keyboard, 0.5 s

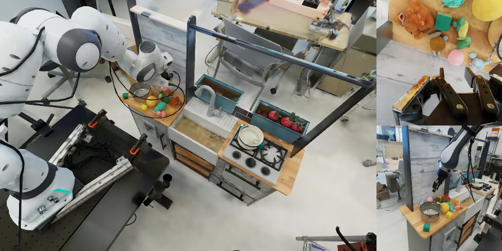R -143 816 819, 10 94 34, -98 4 18, 44. Camera 926, 0 85 53, 100 0 0

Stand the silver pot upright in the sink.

> a72 r11 w1 k3 e3 j1 x10
